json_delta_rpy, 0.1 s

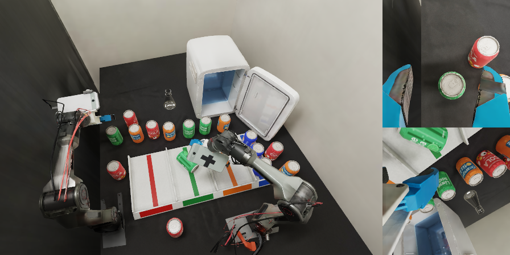R 303 -76 157, 37 26 -89, 25 90 36, 81. L 430 403 215, 60 14 -79, 19 -98 -3, 74. Camera -131 -11 971, 56 -2 -83, -1 -100 2

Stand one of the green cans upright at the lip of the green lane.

{"right": {"position": {"x": -2.9, "y": 1.5, "z": -0.7}, "rotation": {"roll": -1.2, "pitch": -1.3, "yaw": 3.8}, "grip": 0.89}, "left": {"grip": 0.81}}
